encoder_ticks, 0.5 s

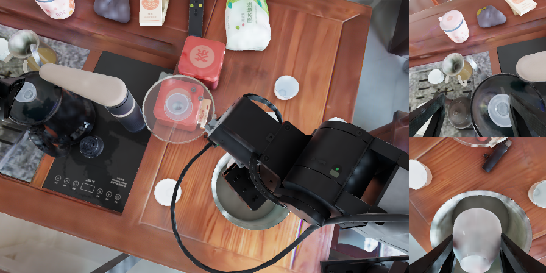R joints 50 97 85 -67 0 11, 225 -40 155, 13 14 -98, 63 -78 -3, 47. L joints 19 88 66 -24 22 41, 416 387 186, 73 -14 -67, -40 -88 -25, 71. Camera 173 38 630, 24 -2 -97, -6 -100 1
2618,3154,3016,1287,2050,2177,47,2264,3046,2798,1770,2297,2513,71

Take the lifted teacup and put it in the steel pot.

2619,3173,3026,1259,2063,2171,40,2309,3204,2942,1748,2302,2485,72
